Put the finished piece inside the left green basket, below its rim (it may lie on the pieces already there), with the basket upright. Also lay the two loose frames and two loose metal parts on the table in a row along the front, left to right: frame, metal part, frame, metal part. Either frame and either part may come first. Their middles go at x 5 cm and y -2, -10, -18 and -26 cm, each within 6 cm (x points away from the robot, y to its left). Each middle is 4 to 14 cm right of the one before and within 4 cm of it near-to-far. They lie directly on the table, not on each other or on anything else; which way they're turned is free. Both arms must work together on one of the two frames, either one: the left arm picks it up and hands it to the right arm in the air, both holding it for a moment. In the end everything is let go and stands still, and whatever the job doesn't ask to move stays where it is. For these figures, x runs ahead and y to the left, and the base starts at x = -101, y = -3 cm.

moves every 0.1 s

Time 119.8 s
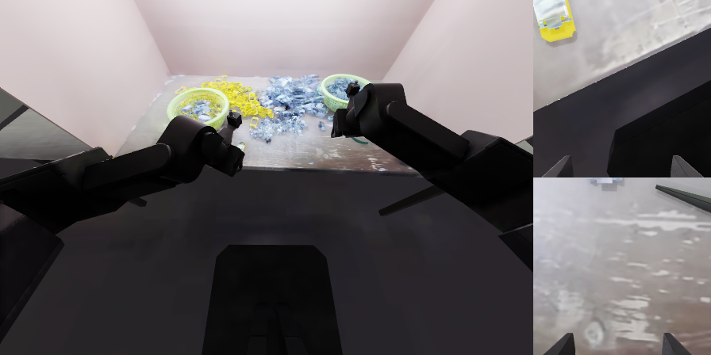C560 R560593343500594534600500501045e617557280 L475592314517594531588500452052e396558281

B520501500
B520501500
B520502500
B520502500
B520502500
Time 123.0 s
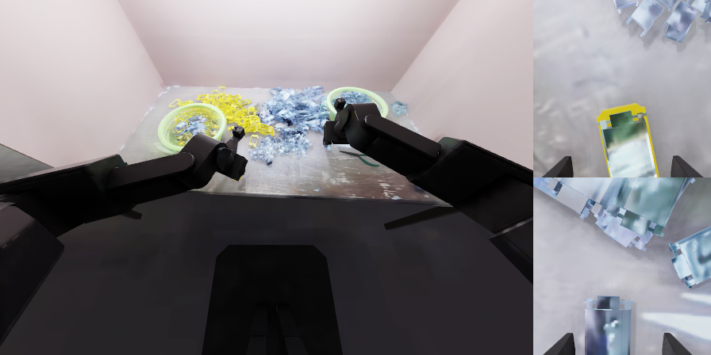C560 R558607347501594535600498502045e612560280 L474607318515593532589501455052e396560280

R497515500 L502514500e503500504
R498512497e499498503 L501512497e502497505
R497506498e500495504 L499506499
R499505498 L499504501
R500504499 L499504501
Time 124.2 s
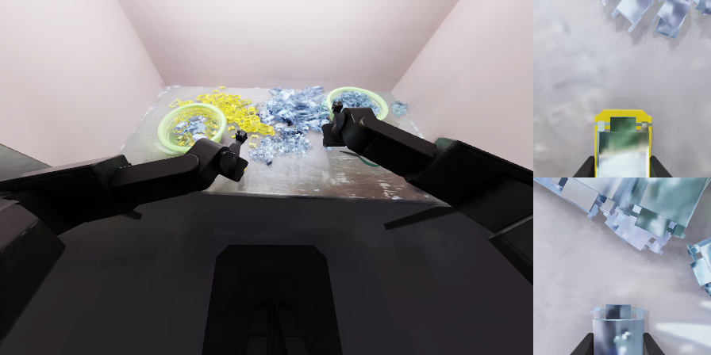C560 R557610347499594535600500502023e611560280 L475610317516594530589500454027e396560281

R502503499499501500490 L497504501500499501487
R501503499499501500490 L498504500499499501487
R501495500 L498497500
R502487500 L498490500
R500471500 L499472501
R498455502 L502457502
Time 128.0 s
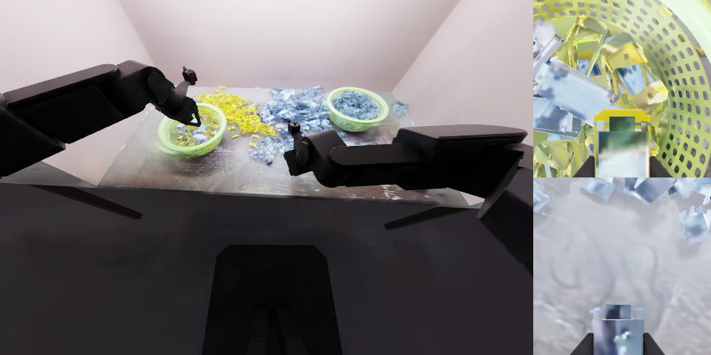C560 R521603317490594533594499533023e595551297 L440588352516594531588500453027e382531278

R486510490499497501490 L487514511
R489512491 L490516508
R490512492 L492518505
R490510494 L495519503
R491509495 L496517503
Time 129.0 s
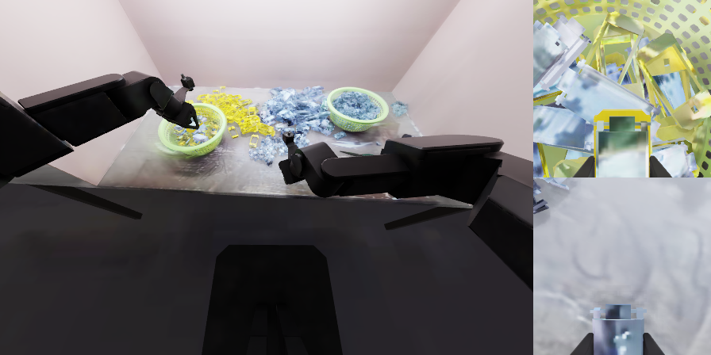C560 R518609313488594532594500534023e593556296 L435594356517593532589499455027e382533278

R494505498 L500510500
R493503498500499500518 L500509501499499500515
R494503498500499500518 L500509501499499500515
R493503498500499500513 L500509500499499501512
R494503498 L500506500
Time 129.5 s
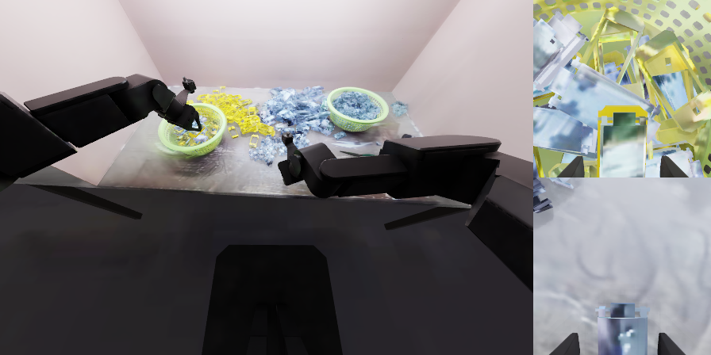C560 R517609313488594532594500535040e592556296 L436596356516594531589499455040e383534278

R496503499 L500503500
R499503499 L499503500
R500502500 L499502500
hold
hold
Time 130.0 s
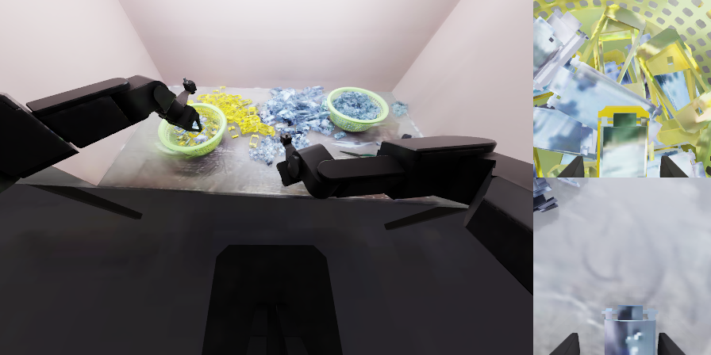C560 R517610313488594532594500535040e591557297 L435597356516594531589499455040e383534279

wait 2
R500493500 L500494500499499501500
R501487501 L500487500499497502500
R510478509505501501500 L507476503498493503500
R519470518510502502500 L516465505498491505500
R530476523511504502500 L528467508500494504500
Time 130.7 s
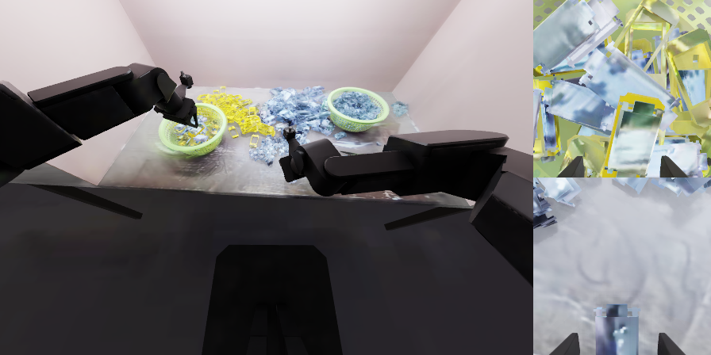C560 R520604316488592537594499534040e594554296 L435591356504597526595504470040e386532282

R538485525511507502500 L532477507499496503500
R538490525511508502500 L527487504497495505500
R523495511506504502500 L518488504500497503500
R524497510505504501500e522508480 L518489506500497502493e516481518
R527493517509505502500e526508476 L517491506498493504493e522478522
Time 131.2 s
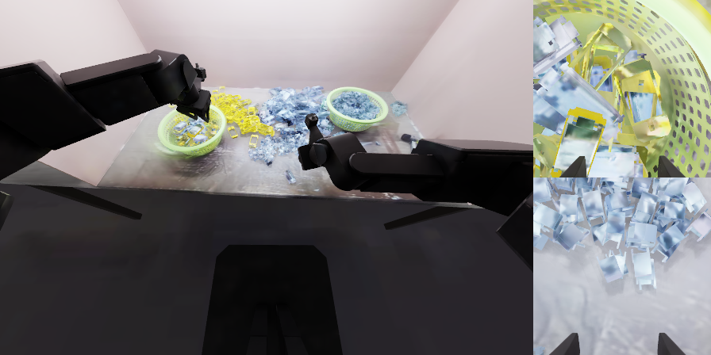C560 R532600326488584554596497526040e606554289 L444588357495598520598509481035e395529292

R539495521509508503500 L523487508498493506500
R529497513505505501500 L519491508499496503500
R530498514504507501500 L516495506498496503487
R530496519508506502500 L515495507497491504487e529478520
R541497522509508501500 L521493512498491505494e537474524
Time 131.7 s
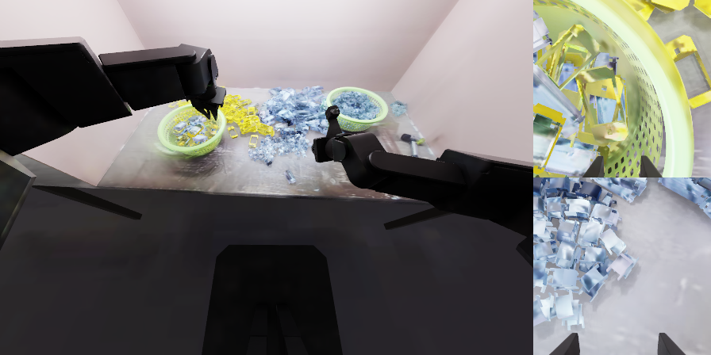C560 R544597334489574567598497519040e615556279 L454587359485598513599515493019e408523302

R533499514504507500500 L517489510500496505500
R529500514505506501506 L515494509500494504489
R530499519508506502506 L514497507497491505489
R543504520507509501500 L520495511497490506495e544479517
R532502514505506500500 L517492510500495503500e533476512
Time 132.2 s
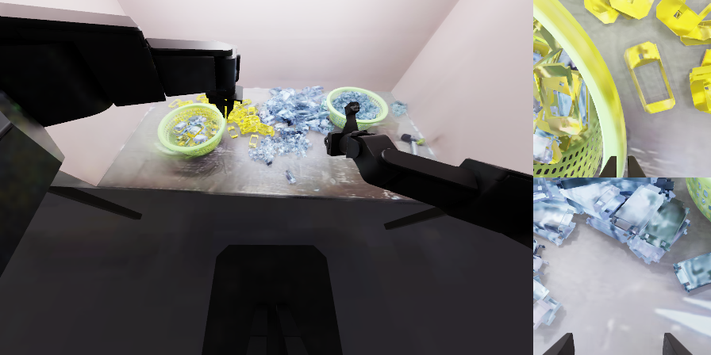C560 R557597342493564576599498510045e621558270 L465588361477597505597523503006e425517310

R527504511504505500513 L509490511502496504494
R524504512505504501513 L504496507499493503494
R529507512504506500508 L507500505497493503500
R527505511503506500500e506506486 L512499504498495502500e528487506
R522504509503504500500e504505488 L509498503499496501500e524485504
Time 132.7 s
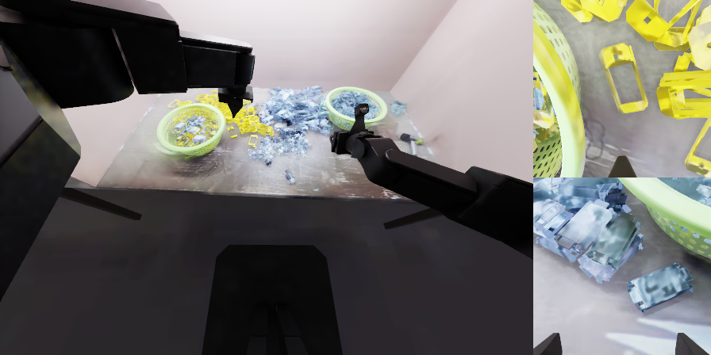C560 R564600347496558582600499505058e623560265 L470589362472596499595528511000e437514313

R518502507503504500500 L501491508502497504500
R515501506502503500506 L501492507501497501500
R513499506502502500506 L502497504500497501500
R514502504501503500500 L503498502e514489501
R514502504501503500500 L504499501499498500500e515488501
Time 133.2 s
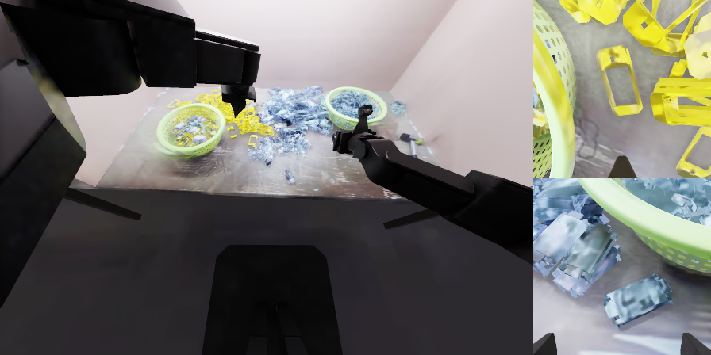C560 R568601350498554584600499503064e624562263 L471590362470595497594531515000e443511314

R514502504501502500500 L502492506501499503500
R512501504 L501492507
R511500502 L500495504
R510499500 L499495502
R509498500 L499495501
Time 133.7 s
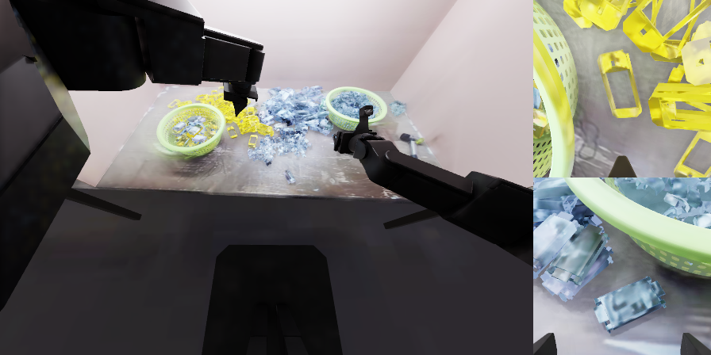C560 R569602351499553585600499502064e624562263 L471589364468595497593532516000e447510314

R509498500 L500495501
R508498500 L500495501
R506498500 L499495502
R502499500 L499497501
hold
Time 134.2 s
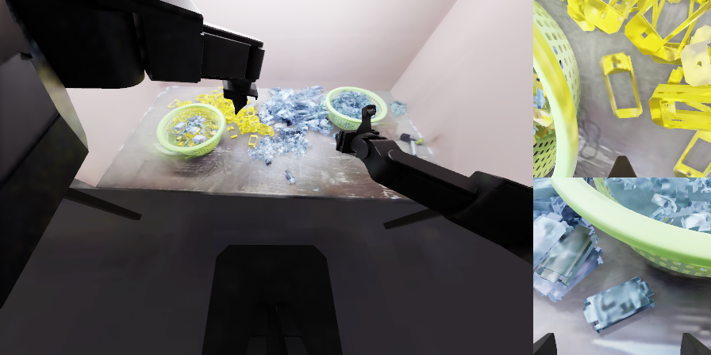C560 R571601351500554584600499501064e624561262 L471588364468595498593532517000e447509314

hold
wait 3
R500506507501501501500 L497509499
R499511513 L493518499
R500519519 L489530497499499499500
R494521522 L485541494498498499500
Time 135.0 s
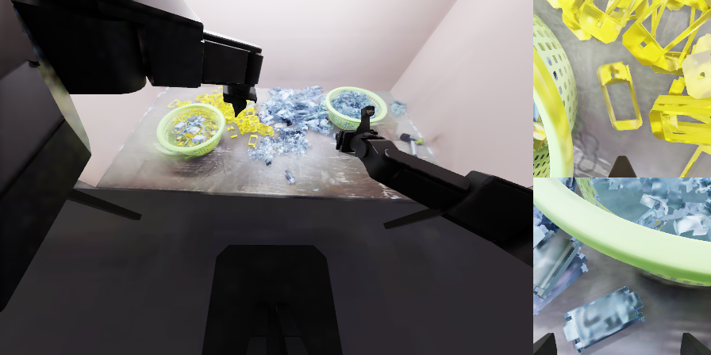C560 R573606355500553585600499500064e623562263 L470593365468595500593532516000e446512314

R494516520 L484541494498497500500
R497512516 L486535497498497500500
R497505512 L489529499
R497506509 L489528499
R496505506 L491525499
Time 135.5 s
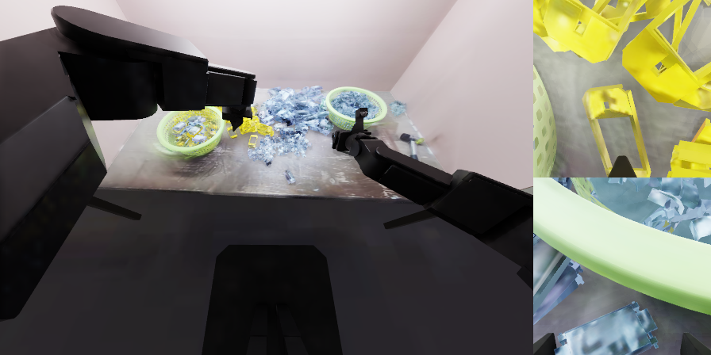C560 R573609360500552585600499500064e621565265 L466607363468595498593532516000e444522314

R496504504 L492522499
R496504503 L494514500
R495504503 L495511499
R495504503 L497511497
R496504502 L497511496
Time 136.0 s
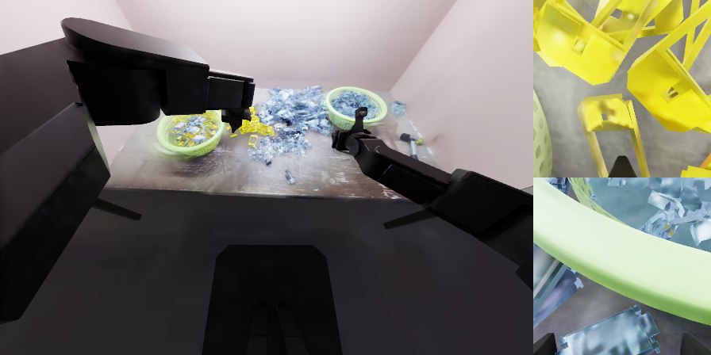C560 R573609360500552585600499500064e620565265 L464609364468595498593532518000e444524314

R496504502499500500466 L497511496
R496504502499501500466 L497511496
R499504502499501500479 L498511495
R499504501499500500479 L497511495
R499504501499500500479 L497511495
R500498495 L499511491
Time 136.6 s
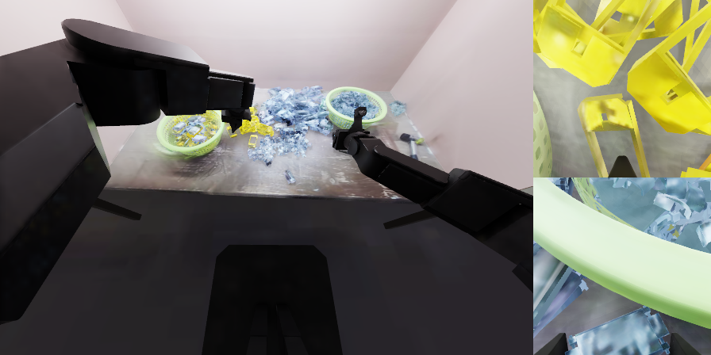C560 R572609360501552585600500499052e620565266 L464609365468595498593532518000e444524314

R500492490 L500511488
R497480481 L502511481
R497470475 L505511475497501499500
R496472477503497500490 L506511475497502499500
R494484486503497500490e506499491 L509511473497503499500
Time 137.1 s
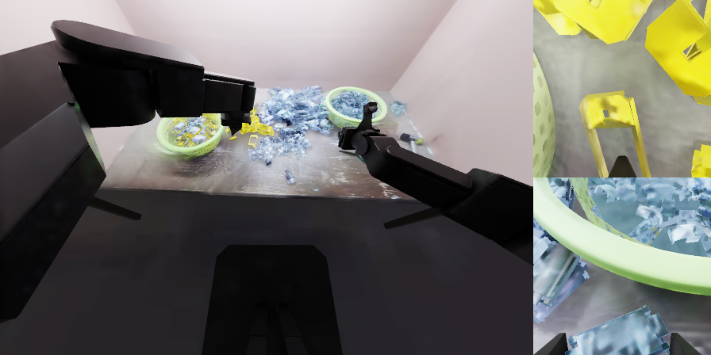C560 R573601354502553585600500498052e624562263 L464609360467594501592533521000e441524314

R494496492 L511511469496503499500
R496498496 L512511466496503498500
R496494499 L512511466496502498500
R496494499 L512511464496502498500
R497495499 L512511465496502498500
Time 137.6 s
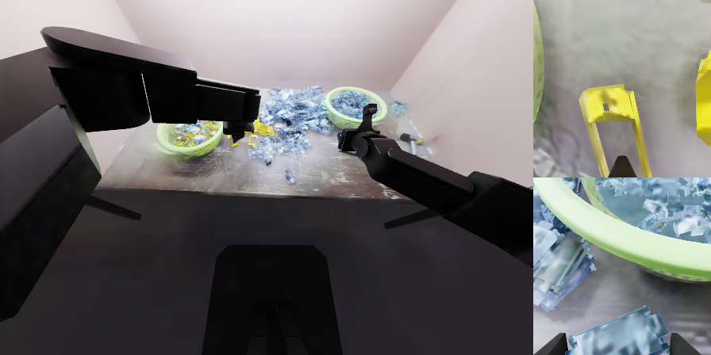C560 R572601352501553585600500499052e624562262 L467609350466594502592533521000e438526313

R498498499 L512511464495502498500
L511511464495502498500
L510511469495503498500
L507511474495502499500
L504510481496501499500
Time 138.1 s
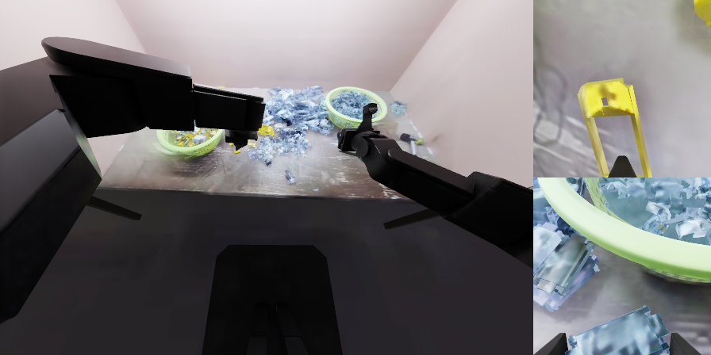C560 R572601352501553585600500499052e624563262 L470609342467594501592532520000e436527313

L504510485496502499500
L503504486495501499500
L503498487496501499500
L503487491496502498514
L503477497498503498506
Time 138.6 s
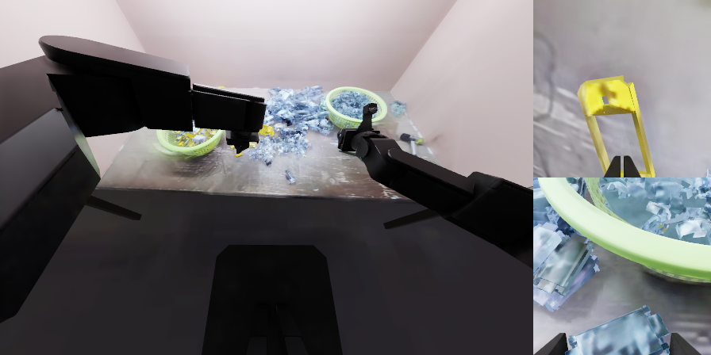C560 R572601352501553585600500499052e624563262 L472608338469595497593531517004e435526313

L506472510500506494511
L512474517500509490505
L513480520500509488518
L515482522500509487514
L508487517500503492507
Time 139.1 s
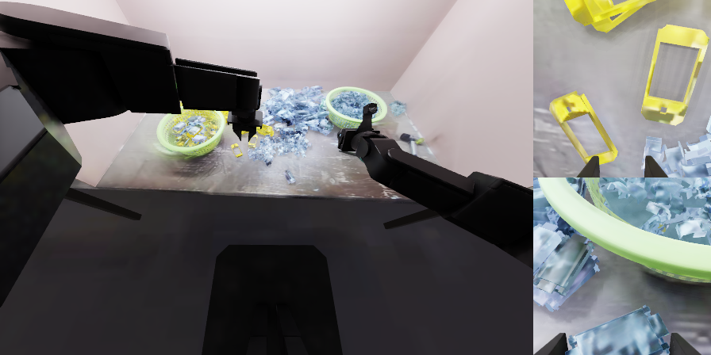C560 R572601352501553585600500499052e624563262 L480599345485599500599515499024e432519312

L505493518501501494513
L508498517500503493513
L507499516500502494508
L506500514500501495500
L506501511499501496500
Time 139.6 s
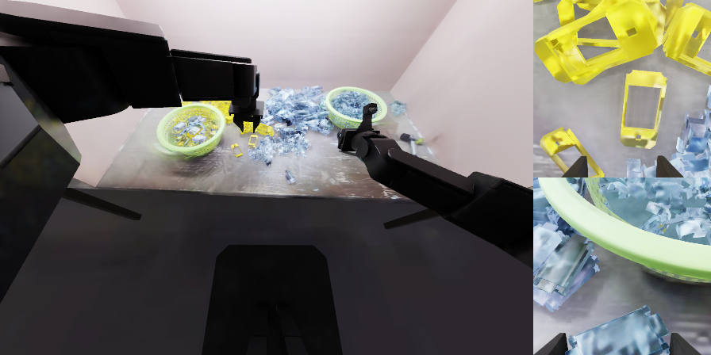C560 R572601352501553585600500499052e624563262 L483597353495600501600506493036e431519312

L504502505
L505504503499500498506
L509504503499502497506
L508504504499501497500
L508503505499501497500
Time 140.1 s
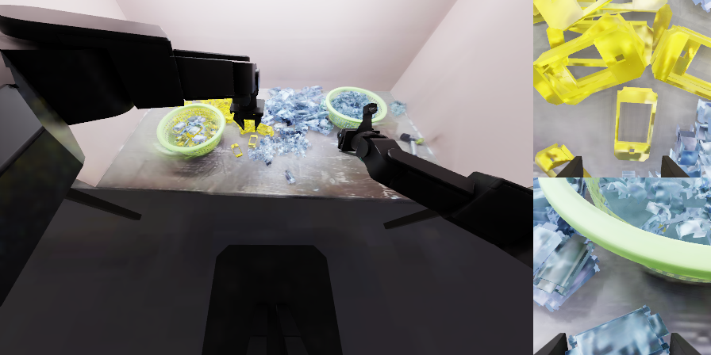C560 R572601352501553585600500499052e624563262 L484598355498600501600502491041e432520312

L508504505499501497500
L506503502
L504503500
L504502499
L504502499
L504502499
L504502498
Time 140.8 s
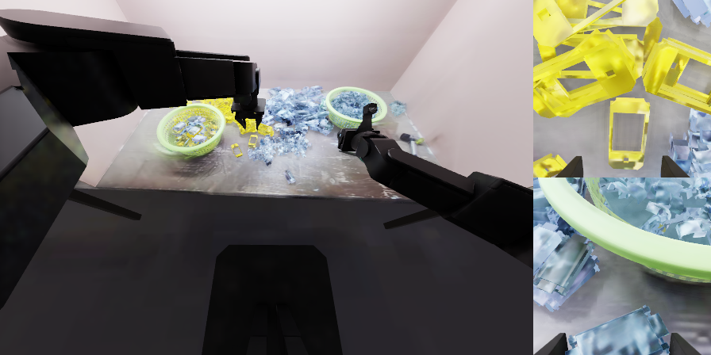C560 R572601352501553585600500499052e624563262 L485599357500600501600501490041e432520312

L503501498
L502501499
hold
hold
hold
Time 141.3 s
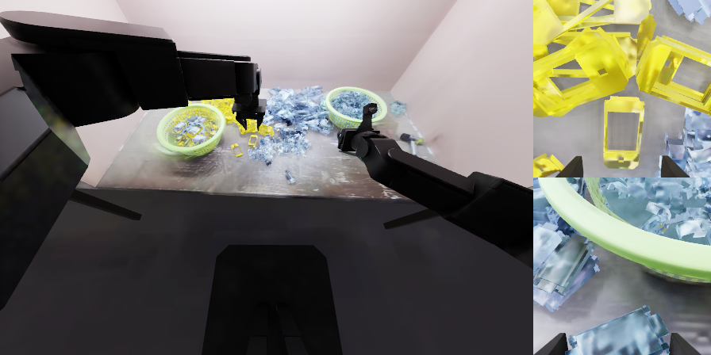C560 R572601352501553585600500499052e624562261 L486599356500600500600500490041e433521312

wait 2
R498500493499497499490 L500506499500502500500
R495500487498494499490 L501511498500504500500
R493500474497490499490 L500517498500504500500
R492502466495488498490 L499519499
R493503468495489498490 L498516500500502501500
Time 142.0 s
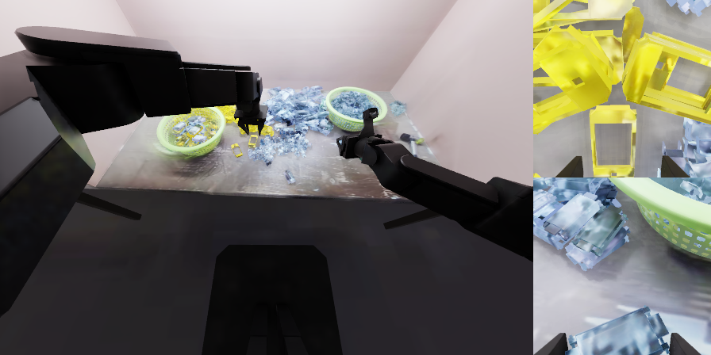C560 R568600343489556582599499513052e629558257 L487605355503600499599497486041e433524312

R490501469496489499490 L498514501
R489502466495487499490 L497513503
R490504465495488499490 L496513502
R493504466495489498490 L496512501
R489505464494487498490 L497510501
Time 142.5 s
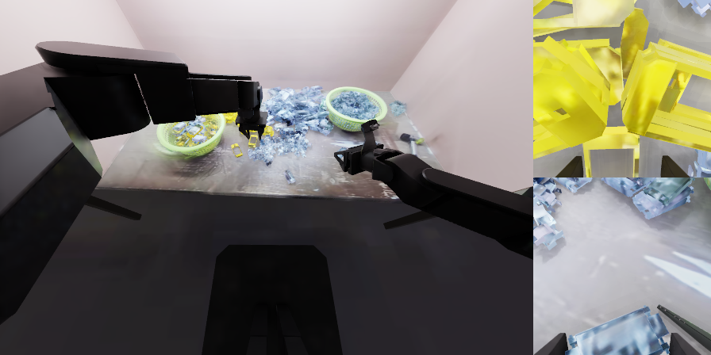C560 R561600328473561575594499535052e634553251 L487610355503600498599497485041e434528312

R491504468495489499490e508492486 L497508502
R493511471497493499490e505499487 L498506501
R493516472498495499490 L497505502
R494520477498496499490 L497505502
R498523483 L497505502
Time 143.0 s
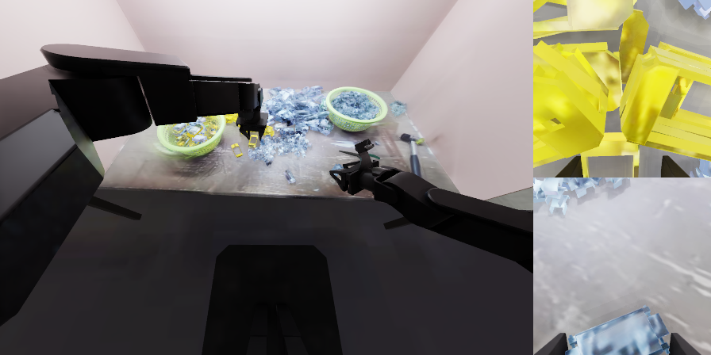C560 R556605315465564569589499546052e636552247 L488611355503600498599497485041e434528312

R501517491 L496505501
R501512496 L496505501
R503507500 L496505501
R503507500 L496505501
R502506500 L496505501
R502506500 L496505501
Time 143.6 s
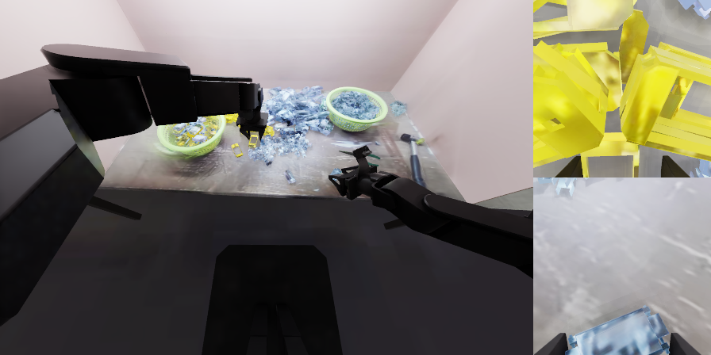C560 R556608313465564568589499546052e636553246 L488611355503600498599497485041e435528312

R502505500499501499518 L496505501502500502472
R502505500499501499518 L496505501502500502472
R500504500500500500515 L497505499500501502484
R500503500 L497504499500501502487
R500502500 L498504499500501501487
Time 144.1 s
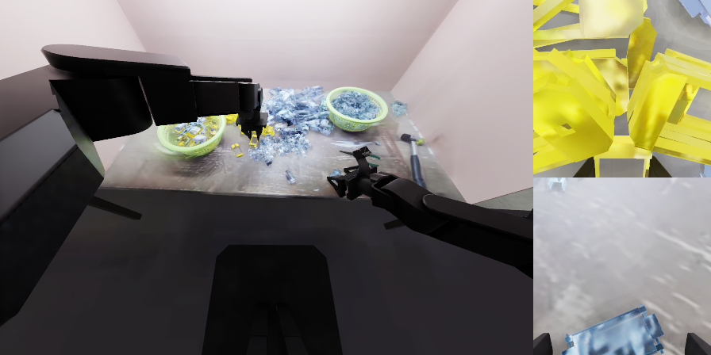C560 R557609314466565568589499545068e636553246 L487611356502600500599498485027e435528312

L497504499500501501487
L497504499
R499495500 L497496499
R500489500 L497487499
R499472500 L497470500
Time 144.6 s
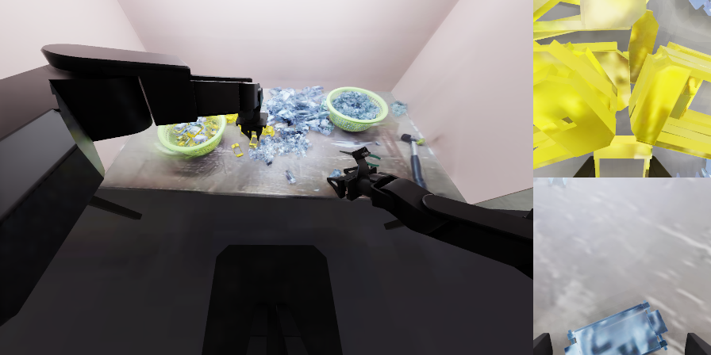C560 R557609312467567567589499545068e636553246 L487610355502600498599498485027e434528312

R499457501 L499456501
R499461505503499501500 L499463505503501500490e490481499
R503476506504500501500 L497482503e492494498
R503492503e502499496 L497497499
R505494503 L498501496
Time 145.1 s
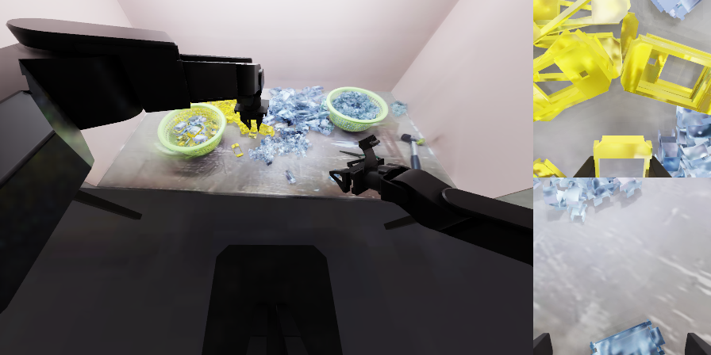C560 R555599313465565567589500546068e637550246 L488599356501600500599499484026e433522312

R504496502 L497500498
R503497500 L497499498
R503498501 L497499499
R503498501 L499498500
R502498501
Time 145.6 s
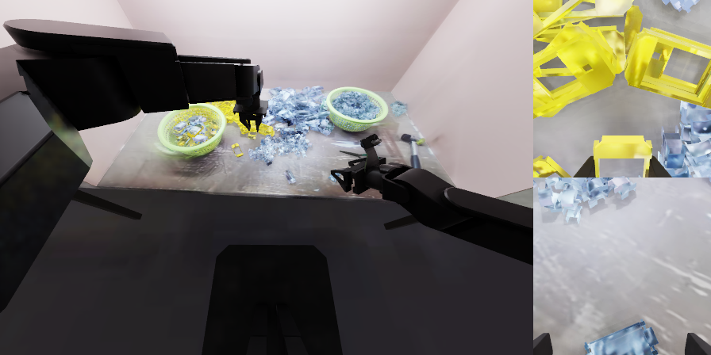C560 R556599314466565568589500545068e637550246 L487599355501600499599499484026e432522312

hold
hold
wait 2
R494497503500500499500 L503499501500498499490
R488494507501500497500 L506497502499496498490
R475486514503500497494 L513494504498493495490
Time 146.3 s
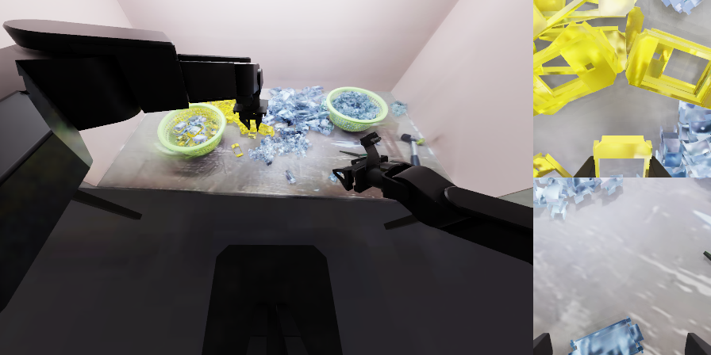C560 R557598315472568568590494543067e636551248 L488598356503600499599497488026e432522312

R462481519503499498494 L517493505497491493490
R462481517503498499500 L516495507498492494490
R466482517503498498495 L517498505497492494490
R468483519503499496495 L517498504497490493490
R465481522504499497500 L518496506497490493490
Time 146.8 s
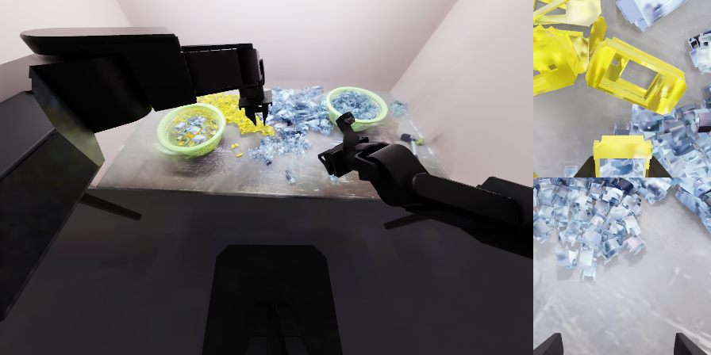C560 R543589323476567570589487543057e624559264 L494594357514599496599486503026e434524313

R464483522504499497495e466512538 L518496505497491493490
R468485522503500495495e465508537 L518496506497490494490
R467486522502501495500 L518497505496490493490
R467483524504500495495 L519497505497490493490
R467484524504500495495 L518497505496490493490
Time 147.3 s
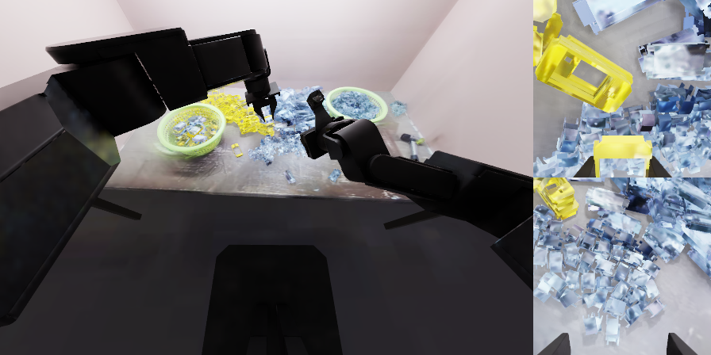C560 R529582332483566573588477541048e609561281 L502590359525597494595476519026e438526313

R470485523503501495500 L517497504496491493490
R479491516502500497500 L511500504498494496490
R484495516502500497500 L510500502498495496490
R485499516502500496500e483485520 L511501502497493496490
R483496518503500497500e481482522 L513500502497494495490
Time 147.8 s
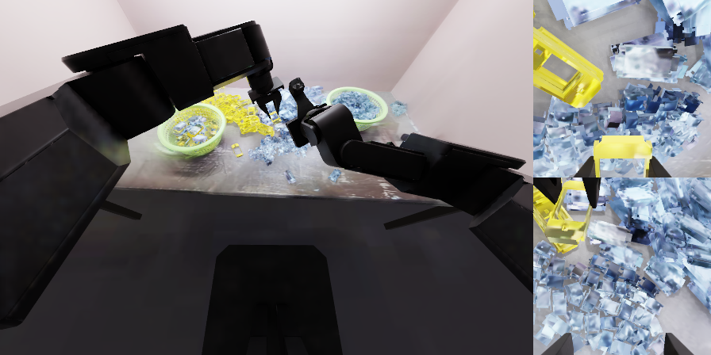C560 R522579340488565575587471539046e600558291 L506588361533594495591470530026e440528313

R482494514502499497500 L513501501497496496490
R487499511 L509501501497496497490
R489500509500500498500 L507502502498496498490e506511500
R490499508e488488512 L507503501498497498490e506512499
R489498509502499498500e488485513 L508504500498497497490
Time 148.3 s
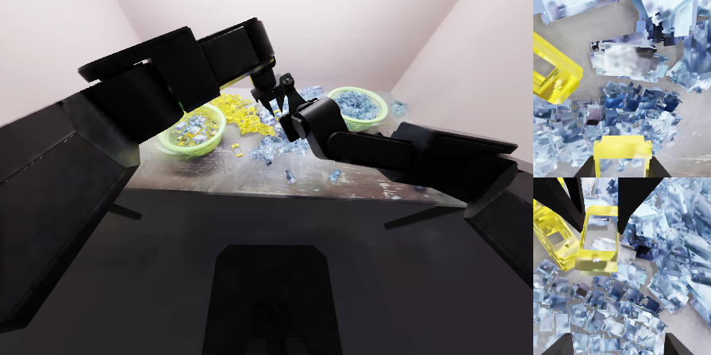C560 R518579343490565575587469539046e596554296 L509587362536593495588468535026e441531313

R490498509502499497500 L507503500498497498490
R490500508 L507502501498497498490
R490501507 L507502500498498498490
R492499505 L506503499
R494498503e493491507 L504505499
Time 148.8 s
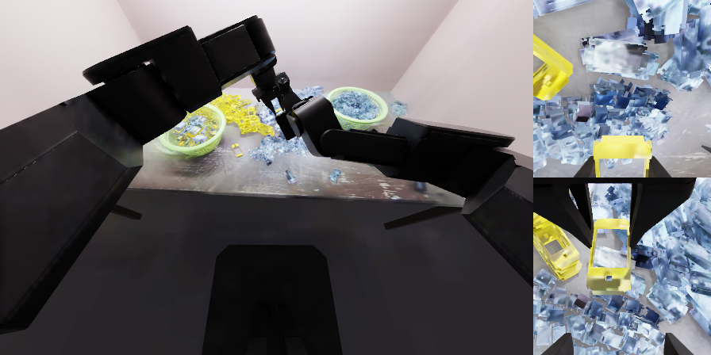C560 R517579345491565575586468538046e593552298 L510586362538592495586466537026e442532313

R494497503e494490507 L504505499
R494496503 L503505499
R495498502 L503503499
R496499501 L501502500
R498499501
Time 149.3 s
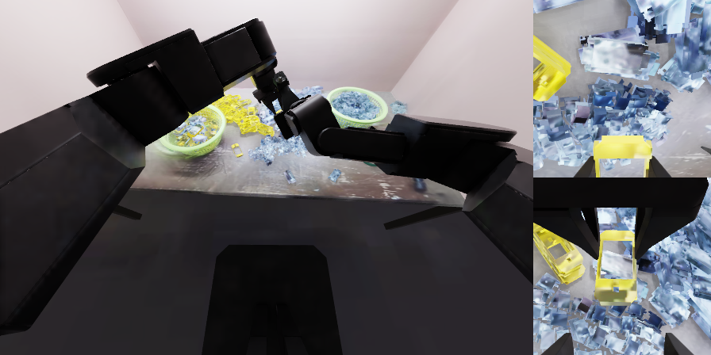C560 R516579346491565576586467539046e592550299 L511587362539592494586466538026e443533313

R499499501
hold
hold
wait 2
R499504506
R497507511501500500500
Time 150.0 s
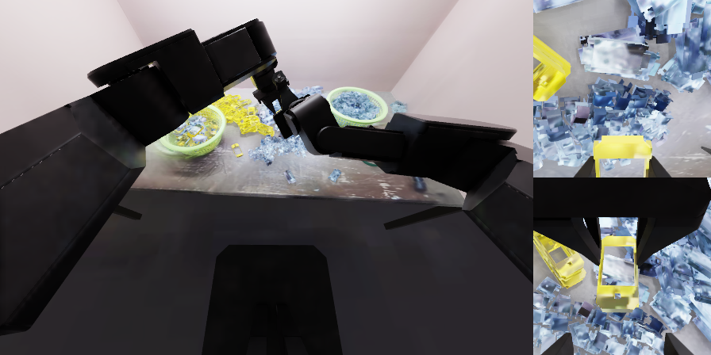C560 R515579348490564576586467539046e592550299 L511587362539592494586466539026e443533313

R497510515
R497513513
R499511511
R500510508500502500500e496502501
R500511505e496502501
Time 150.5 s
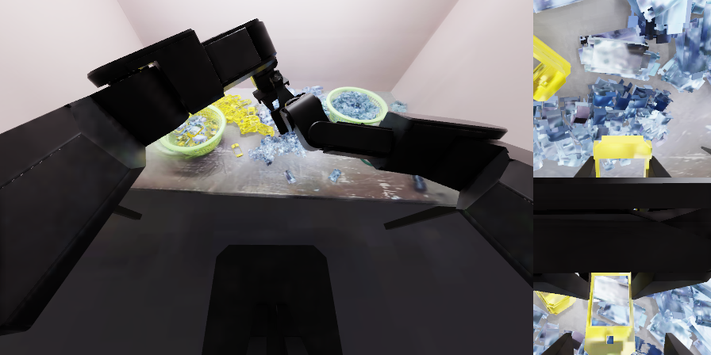C560 R514582354491563577586466537046e590551300 L511587362539592494586466539026e443533313

R498511504
R499509504
R499509504
R500506502
R500506501
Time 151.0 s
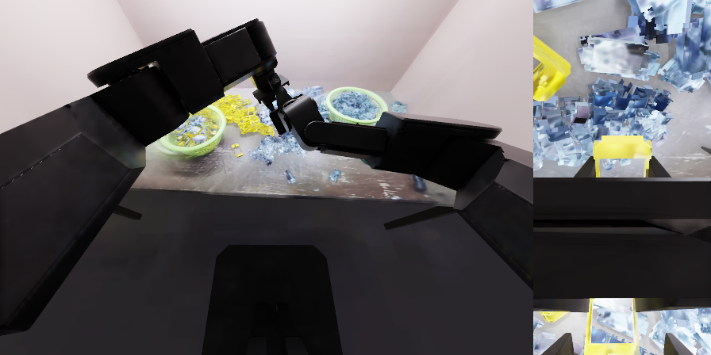C560 R513584356492562578586465537046e588551301 L511587362539592494586466539026e443533313

R500506501
R500506501
R500505499
R500505498
R500504498
R500504498
R500504498
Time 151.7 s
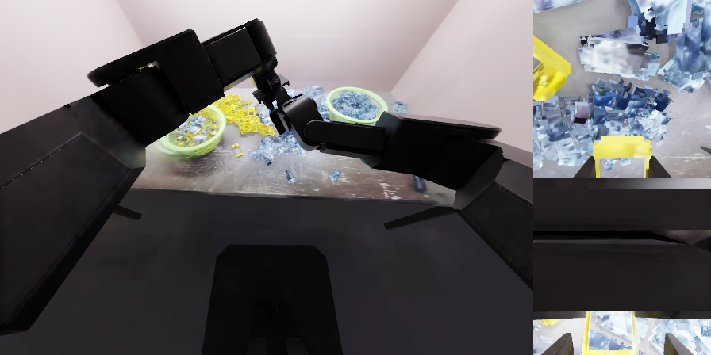C560 R513584357492562578586465537046e588551301 L511587362539592494586466539026e443533313

R500505498499500501467
R500504498499500500467
R500502499499500500481
R501500500500500500488
R501500500500500500488
R501500500500500500488
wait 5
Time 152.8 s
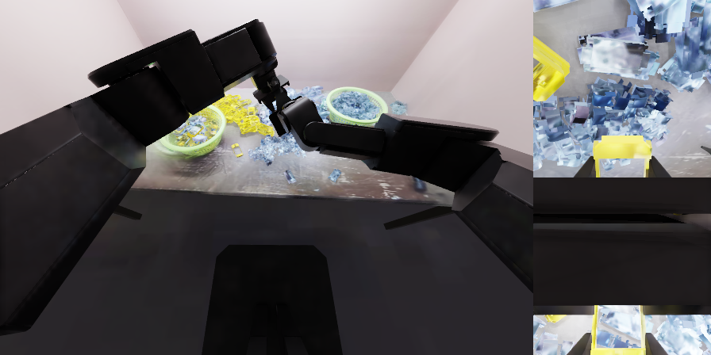C560 R513585356491563577586465538026e588552300 L511587362539592494586466538026e443533313

L500500500500499500517
L500499500500499500517
L501500500500500500513
hold
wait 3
R500499495 L498497501
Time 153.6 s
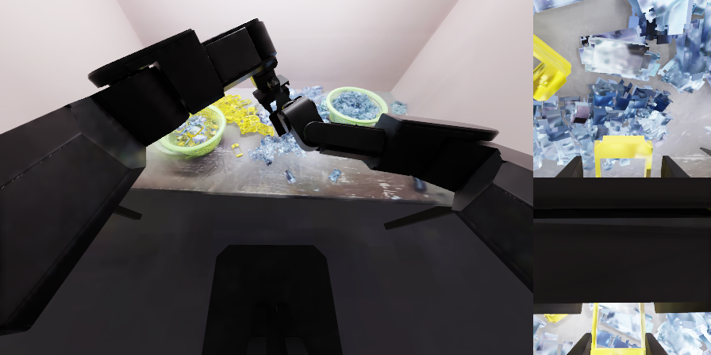C560 R513585356492563577586466538026e589552300 L511587362539592494586466539041e443532313

R501497490 L497494503
R504496477500499501490 L491488506
R508498466499498503490 L485483509
R508502474499498502490 L487484509
R511508475498497503490 L481488508
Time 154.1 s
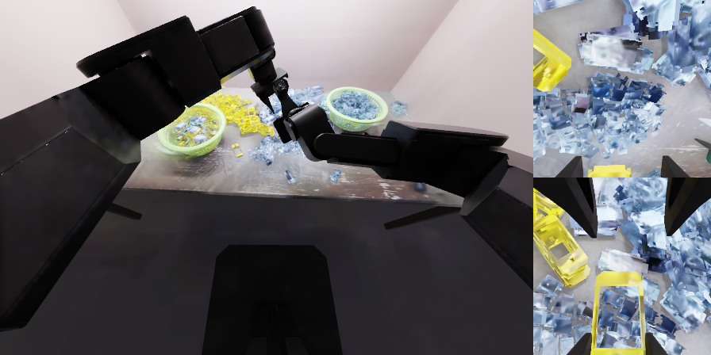C560 R515584347488564576587470538026e593553297 L509583363539592493586466539041e442529313

R514509472498497505490 L478491503
R521514465496497506490 L476487503
R514509478497498504490 L484487503
R512506479498498505490 L487488500
R514507475498498507490 L483490495
